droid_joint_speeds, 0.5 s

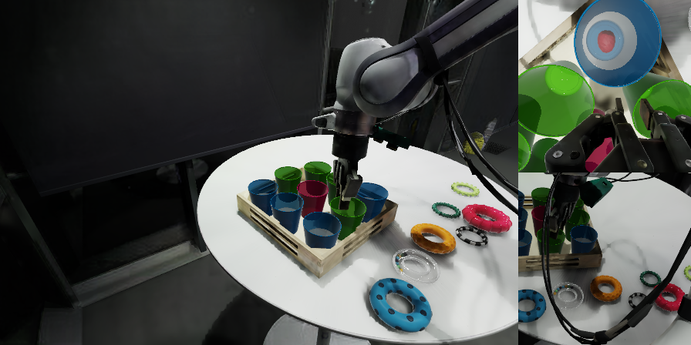R joints -11 41 24 -98 -10 129 -43, 634 142 74, -12 12 -98, -85 49 17, 27. Camera 286 563 448, 76 -42 -49, -51 -86 -4

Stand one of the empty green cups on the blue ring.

[0.00, 0.00, 0.00, 0.00, 0.00, 0.00, 0.00, 1.00]
